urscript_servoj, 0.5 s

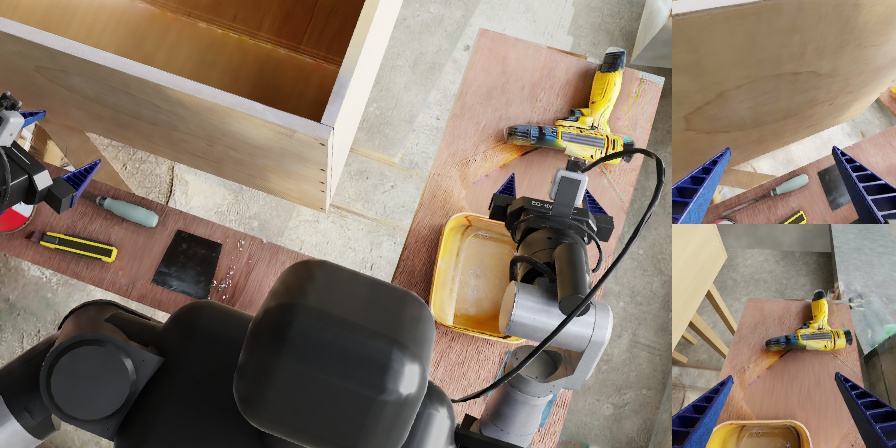R joints -10 -8 -7 -139 -15 88 -92, 436 -223 194, 80 12 -59, 14 -99 0, 103. L joints 66 50 69 -130 126 52 135, 241 415 313, 75 -31 -58, -36 -93 3, 103. Camera 37 -37 1374, 20 7 -98, 34 -94 0
servoj([-0.1831, -0.1361, -0.1244, -2.4254, -0.2601, 1.5290, -1.6094]) # right
rq_move(0) # right
servoj([1.1502, 0.8704, 1.2091, -2.2701, 2.2063, 0.9115, 2.3617]) # left
rq_move(0) # left

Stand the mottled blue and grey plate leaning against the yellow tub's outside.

servoj([-0.1826, -0.3272, -0.1838, -2.4007, -0.5160, 1.5971, -1.6038]) # right
